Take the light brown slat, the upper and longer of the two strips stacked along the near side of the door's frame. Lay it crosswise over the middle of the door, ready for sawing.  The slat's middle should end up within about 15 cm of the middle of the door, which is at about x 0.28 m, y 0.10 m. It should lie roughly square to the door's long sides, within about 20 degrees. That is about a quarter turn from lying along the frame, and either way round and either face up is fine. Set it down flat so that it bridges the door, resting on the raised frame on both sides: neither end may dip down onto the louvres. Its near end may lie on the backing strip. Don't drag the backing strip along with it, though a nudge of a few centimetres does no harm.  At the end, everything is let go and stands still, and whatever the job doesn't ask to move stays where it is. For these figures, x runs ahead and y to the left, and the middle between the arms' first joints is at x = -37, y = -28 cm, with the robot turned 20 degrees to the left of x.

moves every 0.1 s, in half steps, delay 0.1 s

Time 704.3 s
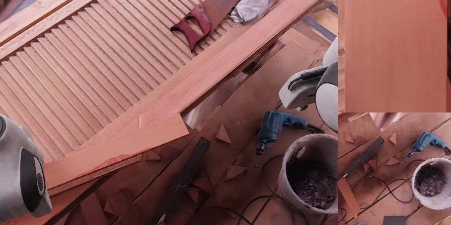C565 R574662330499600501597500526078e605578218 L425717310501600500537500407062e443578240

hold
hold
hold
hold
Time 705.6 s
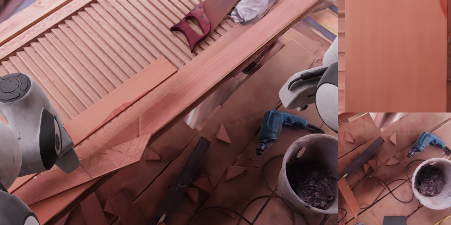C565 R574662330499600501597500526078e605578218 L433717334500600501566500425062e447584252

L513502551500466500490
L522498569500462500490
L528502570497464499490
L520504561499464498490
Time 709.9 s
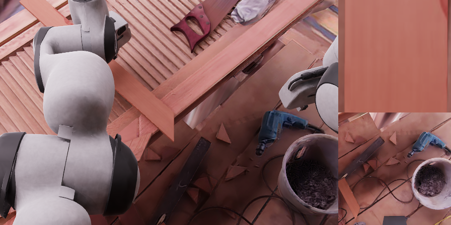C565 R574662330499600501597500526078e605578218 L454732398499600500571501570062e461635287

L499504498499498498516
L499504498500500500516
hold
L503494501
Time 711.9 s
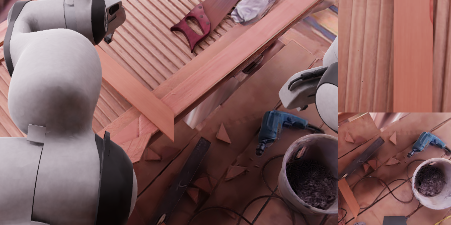C565 R574662330499600501597500526078e605578218 L453701388499600500571501571076e462608276

hold
hold
hold
hold
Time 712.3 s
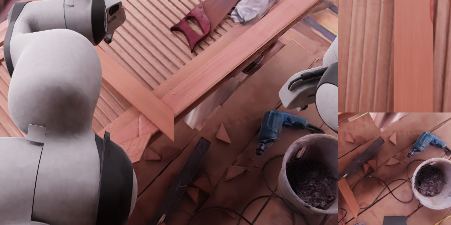C565 R574662330499600501597500526078e605578218 L453701388499600500571501571076e462608276

hold
hold
hold
hold
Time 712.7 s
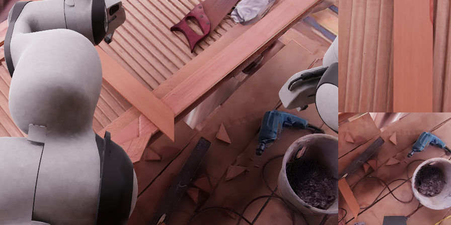C565 R574662330499600501597500526078e605578218 L453701388499600500571501570076e462608276

hold
hold
hold
hold
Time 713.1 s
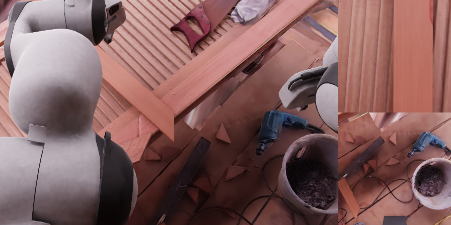C565 R574662330499600501597500526078e605578218 L453701389499600500571501570076e462608276

done
